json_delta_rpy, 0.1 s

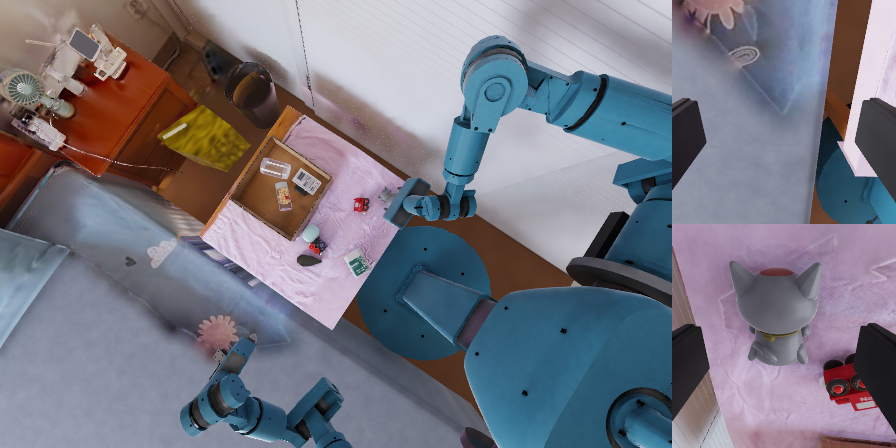R 343 -187 79, 18 -10 -98, -2 99 -11, 70. L 467 427 188, 2 0 -100, 3 -100 0, 72. Camera 429 21 1052, 3 -4 -100, -83 -56 0

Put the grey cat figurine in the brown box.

{"right": {"position": {"x": -0.3, "y": 0.6, "z": 0.0}, "rotation": {"roll": 0.1, "pitch": -0.1, "yaw": 0.2}}}
